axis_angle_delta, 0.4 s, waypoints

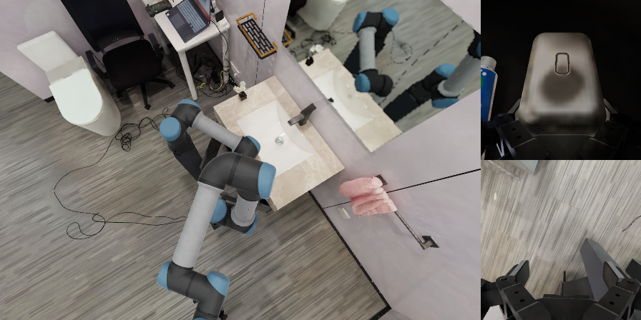R -187 -580 805, 0 -1 -100, -40 92 -1, 85. L 529 -22 34, 53 55 -64, 72 -69 1, 80. Camera 62 -388 1848, 15 25 -96, 86 -51 0

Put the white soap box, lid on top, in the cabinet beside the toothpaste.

right position: 0.0 0.0 0.0; rotation: 0.65 -0.26 -0.71 0.5; gripper: 8.5
left position: 0.0 0.5 -0.4; rotation: 0.26 -0.21 0.94 0.6; gripper: 7.0
